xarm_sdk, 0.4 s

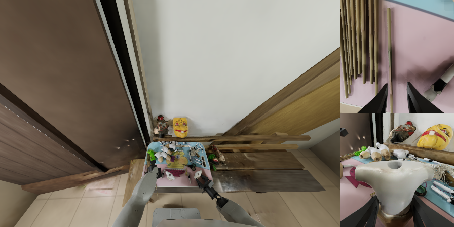R 354 -160 54, 78 63 -4, 63 -78 -1, 44. L 367 185 24, 10 3 -99, 25 -97 0, 27. Base. Camera 156 60 957, 72 0 -70, 0 -100 0
right.set_servo_cartesian([353.8, -160.3, 53.6, -162.4, -87.7, 21.4])
right.set_gripper_position(412)
left.set_servo_cartesian([367.0, 185.3, 24.1, -179.7, -6.0, 14.7])
left.set_gripper_position(252)
base.move(0.0, 0.0, 0.0)

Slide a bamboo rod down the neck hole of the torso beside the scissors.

right.set_servo_cartesian([353.7, -160.0, 53.7, -162.7, -87.7, 21.8])
right.set_gripper_position(350)
left.set_servo_cartesian([361.1, 190.3, 13.1, -179.0, -5.0, 14.9])
left.set_gripper_position(256)
base.move(-0.1, 0.0, 0.0)
